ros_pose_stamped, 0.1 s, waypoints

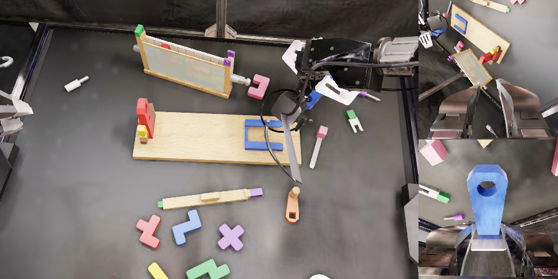R 289 -227 73, 45 -29 -85, 58 81 3, 34. L 32 230 287, 40 -46 -79, -36 71 -60, 21. Camera -168 -42 699, 42 5 -90, 11 -99 -1
right_pose: {position: {x: 0.2894, y: -0.2269, z: 0.0732}, orientation: {x: 0.298, y: 0.914, z: -0.070, w: 0.266}}
right_gripper: {position: 0.0337}
left_pose: {position: {x: 0.0317, y: 0.2300, z: 0.2873}, orientation: {x: -0.241, y: 0.915, z: -0.291, w: 0.140}}
left_gripper: {position: 0.0210}

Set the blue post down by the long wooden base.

right_pose: {position: {x: 0.2746, y: -0.2256, z: 0.0728}, orientation: {x: 0.371, y: 0.913, z: 0.002, w: 0.169}}
right_gripper: {position: 0.0000}
left_pose: {position: {x: 0.0316, y: 0.2301, z: 0.2873}, orientation: {x: -0.244, y: 0.915, z: -0.290, w: 0.136}}
left_gripper: {position: 0.0219}
